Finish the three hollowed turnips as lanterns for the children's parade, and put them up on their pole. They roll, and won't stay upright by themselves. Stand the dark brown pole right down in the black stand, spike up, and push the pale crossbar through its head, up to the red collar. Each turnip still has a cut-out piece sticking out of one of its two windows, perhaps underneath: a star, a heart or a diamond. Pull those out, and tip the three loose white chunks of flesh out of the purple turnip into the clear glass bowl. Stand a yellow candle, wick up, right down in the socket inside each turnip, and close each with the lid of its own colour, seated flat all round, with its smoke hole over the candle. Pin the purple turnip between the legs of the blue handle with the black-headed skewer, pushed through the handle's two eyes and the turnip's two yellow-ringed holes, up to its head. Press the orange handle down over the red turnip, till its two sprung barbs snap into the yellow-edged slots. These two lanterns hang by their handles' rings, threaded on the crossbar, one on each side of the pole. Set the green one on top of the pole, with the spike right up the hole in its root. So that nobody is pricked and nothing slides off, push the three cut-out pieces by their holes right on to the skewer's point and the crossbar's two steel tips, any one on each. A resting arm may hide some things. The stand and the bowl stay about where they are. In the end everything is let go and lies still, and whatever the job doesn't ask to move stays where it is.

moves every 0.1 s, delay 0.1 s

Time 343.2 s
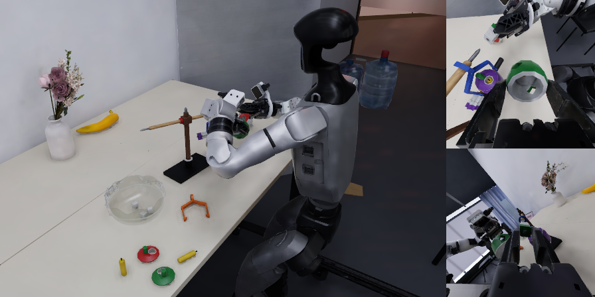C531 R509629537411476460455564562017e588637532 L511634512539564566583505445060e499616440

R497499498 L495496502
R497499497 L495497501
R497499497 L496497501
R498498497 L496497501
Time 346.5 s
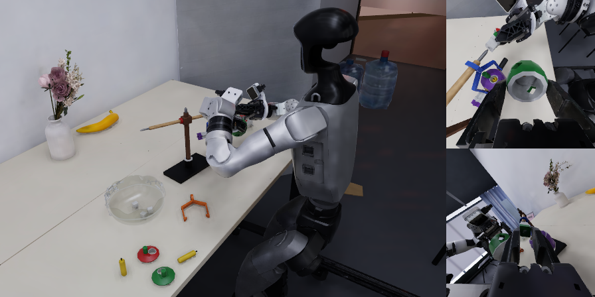C531 R505629534412475460454563562017e585638531 L510633513537564567585506447060e499616440

R498499498
R498499498
R497499498
R497499498
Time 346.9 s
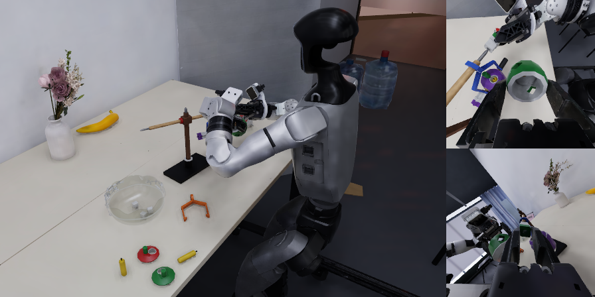C531 R504628534412475460454563562017e585638531 L510633513537564567585506447060e499616440

R498500498
R496500497
R494500495
R495499496
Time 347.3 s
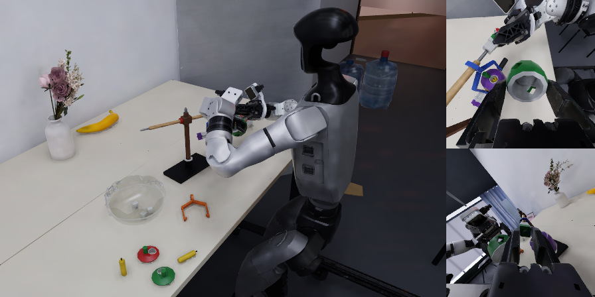C531 R503628533412475460454563562017e584638531 L510633513537564567585506447060e499616440

R495499496
R494499495500501499490
R495499496
R495499496
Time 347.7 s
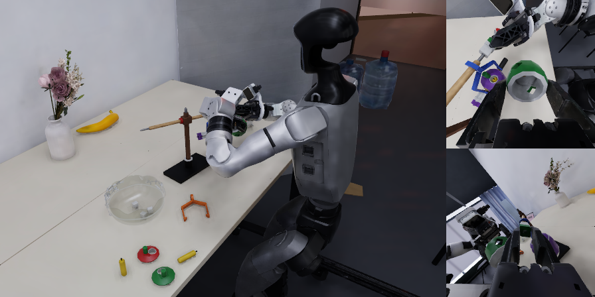C531 R501628531411476460455563563017e583639531 L510633513537564567585506447060e499616440

R494499495
R495499495
R495500495
R494500495
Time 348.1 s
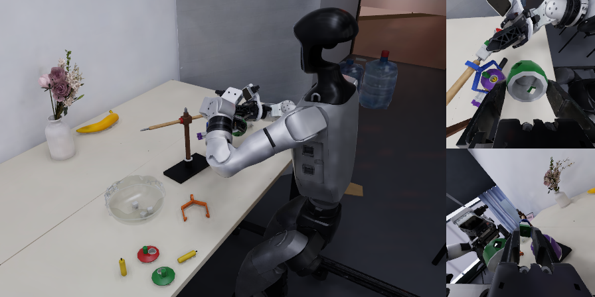C531 R500628530411476461455564563017e582639530 L510633513537564567585506447060e499616440

R495499496
R497500498
hold
hold
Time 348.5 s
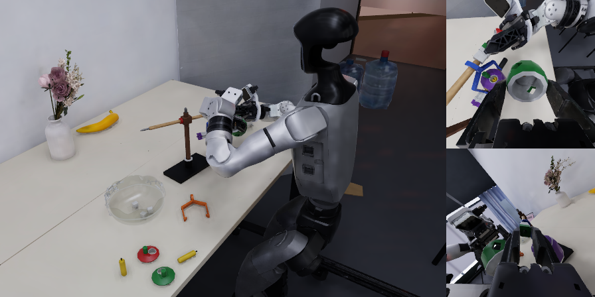C531 R499628530411476461455563563017e581639530 L510633513537564567585506447060e499616440

R499500498
R499500498
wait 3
R500500500
hold
R501500500
R502500501
R502500501
R502500501
R502500501500500500514
R502500501500500500512
R502499502500501500509
R502499502
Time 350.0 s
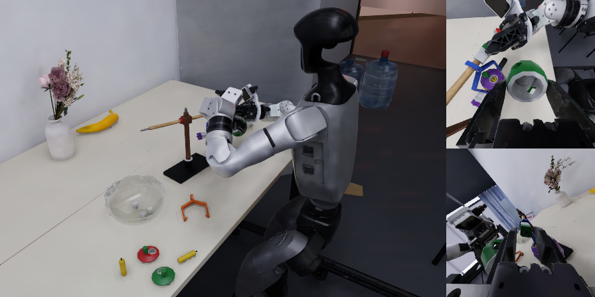C531 R499628529411476460455563563028e581639530 L510633513537564567585506447060e499616440

R502500502
R502500503
R514503509
R526507514
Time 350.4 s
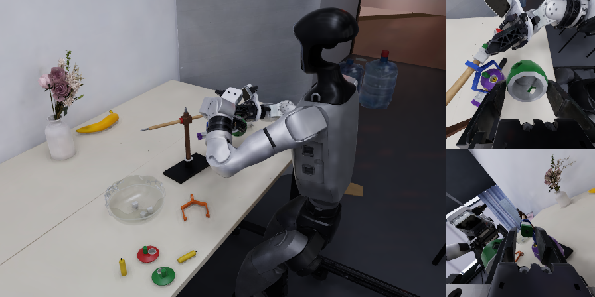C531 R499628529411477460455563563029e582639530 L510633513537564567585506447060e499616440

R522504512 L504505497500506504490
R511498507 L509510493500512508490
R503496504 L512514490499517511490
R503498504 L515515489499519511490
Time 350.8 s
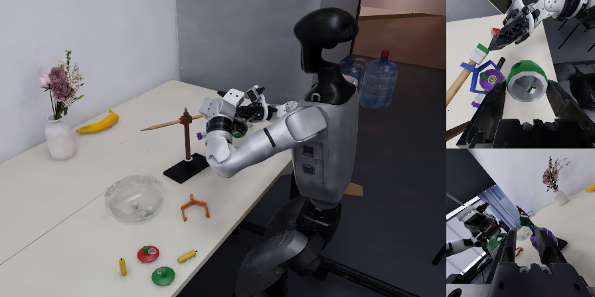C531 R505630532411477460456564563029e586639530 L511634511539566564580511441060e499615439

R502498504 L514516488498518511490
R502498504 L514515488499518511490
R502499504 L514516488499518510490
R502499504 L514515489499519510490
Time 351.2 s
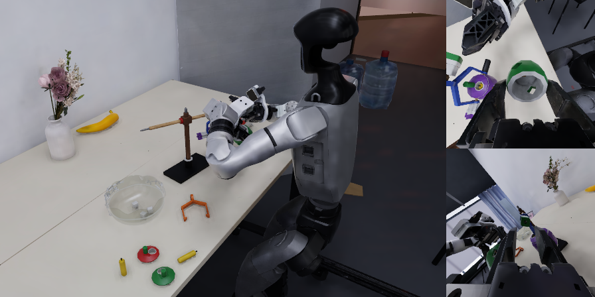C531 R505630532411477460455564563029e586639530 L515639507542572555564519425060e499614438

R502498504 L514516488498518510490
R502499504 L514516488498518511490
R502499504 L510510492499512507490
R502499504 L509509493499511507490
